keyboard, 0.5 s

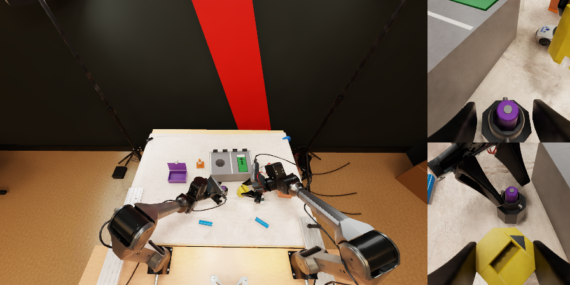R 126 765 337, -74 66 13, 19 2 98, 46. L 21 811 366, 72 53 44, 53 -2 -84, 47. Camera 876, -2 77 63, 100 3 0

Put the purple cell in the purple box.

R> d4 f6 s3 e3 j1 x46 L> x1
